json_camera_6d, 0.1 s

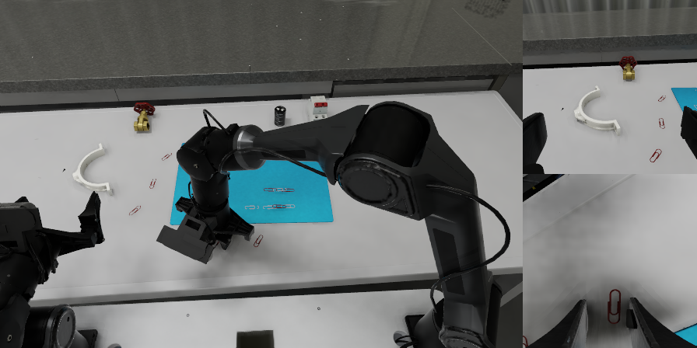R -81 122 661, 1 65 76, -90 -33 29, 26. L -312 47 545, -8 -63 78, 100 -4 7, 100. Camera 596, 0 -64 -76
{"right": {"position": [-0.081, 0.122, 0.661], "rotation": [-0.437, 0.686, -0.582, -0.899, -0.325, 0.292], "gripper": 0.026}, "left": {"position": [-0.312, 0.047, 0.545], "rotation": [0.018, -0.779, -0.627, 0.997, -0.035, 0.073], "gripper": 0.100}}

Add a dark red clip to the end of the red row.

{"right": {"position": [-0.083, 0.129, 0.670], "rotation": [-0.437, 0.686, -0.581, -0.900, -0.326, 0.291], "gripper": 0.018}, "left": {"position": [-0.312, 0.047, 0.545], "rotation": [0.018, -0.779, -0.627, 0.997, -0.035, 0.072], "gripper": 0.100}}
